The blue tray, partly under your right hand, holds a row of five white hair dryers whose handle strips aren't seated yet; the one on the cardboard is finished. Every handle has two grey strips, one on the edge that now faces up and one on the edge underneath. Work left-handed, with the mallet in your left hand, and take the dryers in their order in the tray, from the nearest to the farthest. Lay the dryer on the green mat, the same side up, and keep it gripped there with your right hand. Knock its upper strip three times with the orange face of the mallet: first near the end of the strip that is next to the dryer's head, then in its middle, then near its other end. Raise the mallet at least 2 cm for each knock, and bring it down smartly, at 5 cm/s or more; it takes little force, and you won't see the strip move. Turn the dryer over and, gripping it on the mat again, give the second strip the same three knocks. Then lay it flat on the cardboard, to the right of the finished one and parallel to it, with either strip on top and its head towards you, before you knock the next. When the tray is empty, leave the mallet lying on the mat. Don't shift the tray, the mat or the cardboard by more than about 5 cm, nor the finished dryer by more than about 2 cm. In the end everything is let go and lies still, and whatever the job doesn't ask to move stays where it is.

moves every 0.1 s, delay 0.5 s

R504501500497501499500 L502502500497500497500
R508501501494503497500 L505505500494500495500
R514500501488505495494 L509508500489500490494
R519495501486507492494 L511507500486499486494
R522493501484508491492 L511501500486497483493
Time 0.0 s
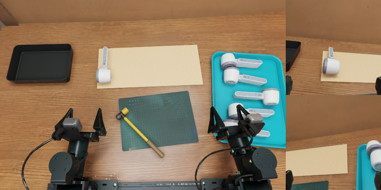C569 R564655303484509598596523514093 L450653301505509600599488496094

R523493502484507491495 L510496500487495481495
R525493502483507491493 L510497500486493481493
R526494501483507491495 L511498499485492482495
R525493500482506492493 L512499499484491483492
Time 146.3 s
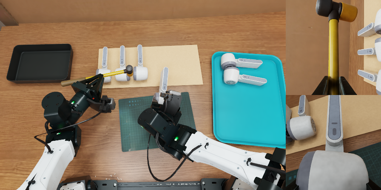C569 R513675319497560580596523487051 L463651329548518586504597477013

R499503538501489494490
R499503538501489495490
R498509534500490495490
R497515530498491495490
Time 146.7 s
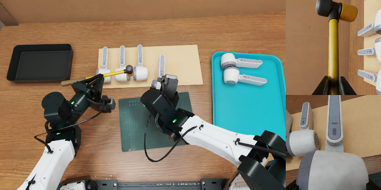C569 R513676333495559581598519492051 L463651329548518586504597477013

R495513518498493497490
R494516511497494498490
R494516508497496499490
R495517509497497499490
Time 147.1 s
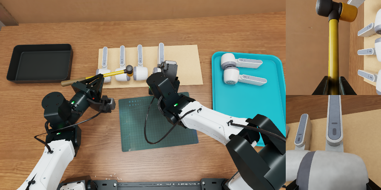C569 R515677346493557582599514498051 L463651329548518586504597477013

R497517508497497499490
R497513506497497500490
R497510505498497500490
R496508504
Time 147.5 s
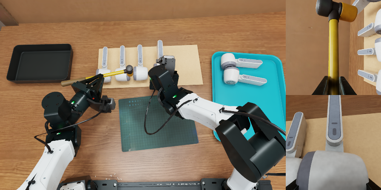C569 R514682351493560580599510501051 L463651329548518586504597477013

R497510503498498500490
R497510502498498500490
R497510502498498500490
R498507502
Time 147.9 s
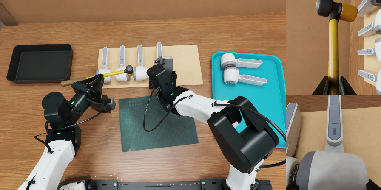C569 R514687352495562578600508501051 L463651329548518586504597477013

R498504502
R498502502
R498502502
R498502501
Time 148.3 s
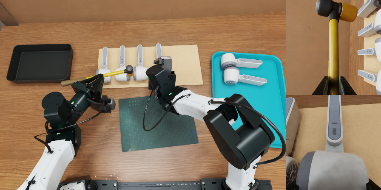C569 R514690353495563577600507501051 L463651329548518586504597477013

R498502501
R498502500
R499502500
R499502499
R499502499
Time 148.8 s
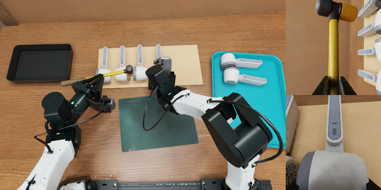C569 R514691353495563577600506501051 L463651329548518586504597477013

R499502499
R499502499
hold
hold
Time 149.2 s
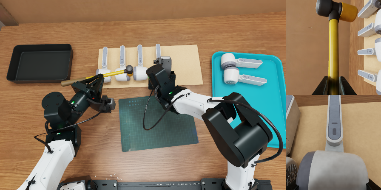C569 R514691353494563577600507502051 L463651329548518586504597477013

hold
R500501499499500500515
R500501499499500500515
R501501499500500500510
hold
R502499500
R502499500
